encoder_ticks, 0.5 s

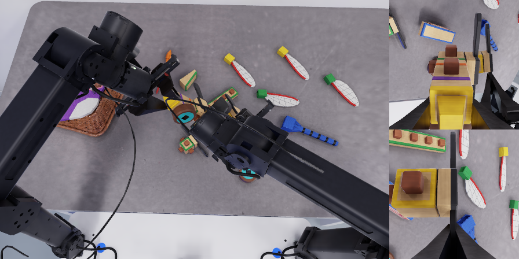R joints 54 84 78 -67 43 4, 273 -124 211, 66 -21 -72, 47 -64 61, 5. L joints -32 97 109 -76 29 -58, 283 41 283, 7 -62 -78, 33 -73 60, 31. Camera -12 -14 824, 39 1 -92, 3 -100 0
2666,3001,2937,1291,2534,2089,5,1681,3149,3291,1181,2377,1390,31

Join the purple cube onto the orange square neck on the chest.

2666,3004,2941,1281,2546,2093,0,1635,3198,3306,1263,2429,1233,16
